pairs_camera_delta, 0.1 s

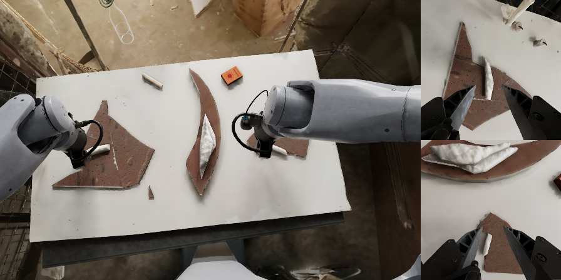R 131 -7 824, -11 20 97, 15 -97 21, 41. L -328 21 820, 0 26 97, -35 -91 24, 53. Camera 847, 0 -24 -97

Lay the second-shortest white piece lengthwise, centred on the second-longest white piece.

R: position x=+43 y=+17 z=+4 rotation rx=-3.1 ry=+5.9 rz=+9.3 grip=-1 | L: position x=+0 y=+0 z=+0 rotation rx=+0.0 ry=+0.0 rz=-0.1 grip=+1
